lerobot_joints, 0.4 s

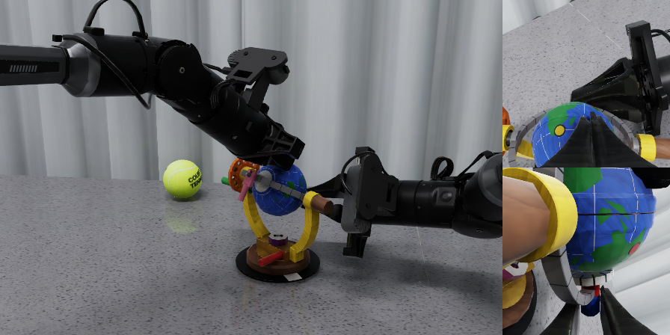R joints 8 116 -73 -75 -58 -6, 470 -67 81, 47 85 -21, 54 -9 84, 13. L joints -38 103 -91 0 28 0, 420 -29 156, 63 -49 -60, -61 -79 0, 0. Camera -311 -83 391, 94 12 -32, 13 -99 0
{"right_j1.pos": 8.3, "right_j2.pos": 116.1, "right_j3.pos": -72.6, "right_j4.pos": -75.0, "right_j5.pos": -58.1, "right_j6.pos": -6.1, "right_grip.pos": 13, "left_j1.pos": -38.4, "left_j2.pos": 103.3, "left_j3.pos": -90.7, "left_j4.pos": -0.4, "left_j5.pos": 28.2, "left_j6.pos": -0.4, "left_grip.pos": 0}

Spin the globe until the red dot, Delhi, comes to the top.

{"right_j1.pos": 8.3, "right_j2.pos": 116.0, "right_j3.pos": -72.7, "right_j4.pos": -75.0, "right_j5.pos": -58.2, "right_j6.pos": -6.1, "right_grip.pos": 9, "left_j1.pos": -39.0, "left_j2.pos": 103.0, "left_j3.pos": -90.1, "left_j4.pos": 0.5, "left_j5.pos": 28.0, "left_j6.pos": -1.3, "left_grip.pos": 0}
